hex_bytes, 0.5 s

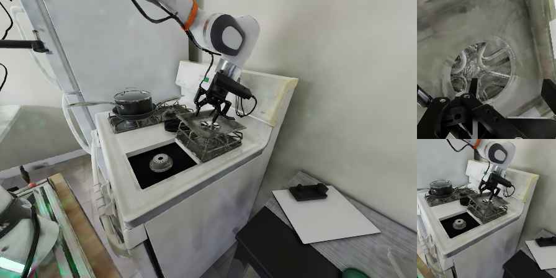R -2 240 546, -39 92 -9, -90 -40 -20, 77. Camera 353, 3 53 85, 100 -5 0

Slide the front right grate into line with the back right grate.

7FA7F18ED800800800228
